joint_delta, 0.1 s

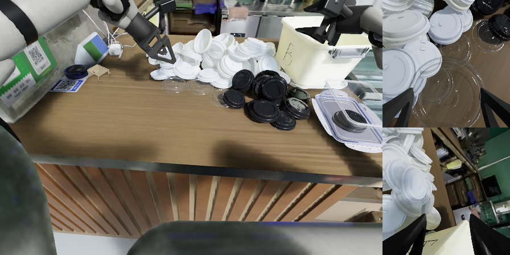R joints -14 38 20 -119 -6 0 -59, 630 -240 212, 78 58 -23, 46 -28 84, 47. L joints -66 45 -42 -87 36 47 -61, 605 134 121, 21 -60 -77, -90 -43 9, 74. Torso joints 697. Base. Camera 64 62 373, 70 0 -72, 1 -100 1

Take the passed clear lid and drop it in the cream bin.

R514505500500511407500501 L498477499499493482474498 B500500500
